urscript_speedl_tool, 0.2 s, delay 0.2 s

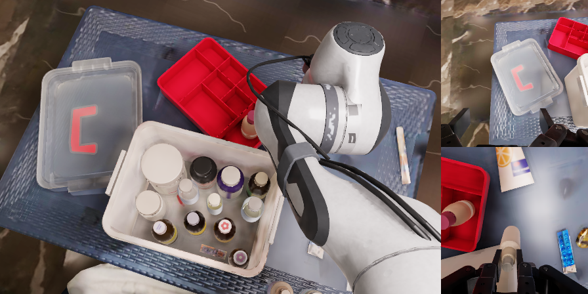R 160 826 272, -7 99 -10, 85 1 -52, 21. L -450 603 203, 16 86 48, 94 1 -34, 88. Camera 999, 0 95 30, 100 0 0

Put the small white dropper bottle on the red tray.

speedl(in_tool([0.003, 0.002, 0.001, 0.00, 0.01, -0.02]), a=5) # right
rq_move(254) # right
speedl(in_tool([0.000, 0.000, 0.000, 0.00, 0.00, 0.00]), a=5) # left
rq_move(0) # left
